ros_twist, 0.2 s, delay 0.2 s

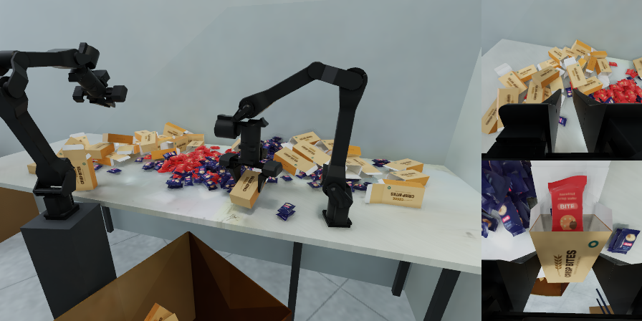R 74 -152 69, -1 2 -100, -43 -90 -1, 66. L 350 399 271, 74 -1 -67, 0 -100 2, 17. Camera -599 -159 405, 94 4 -35, 5 -100 0

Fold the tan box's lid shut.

right_twist: {linear: {x: 0.001, y: 0.037, z: 0.034}, angular: {x: -0.03, y: -0.47, z: 1.05}}
right_gripper: {position: 0.063}
left_twist: {linear: {x: -0.020, y: -0.258, z: -0.057}, angular: {x: 0.06, y: 0.13, z: -0.90}}
left_gripper: {position: 0.017}
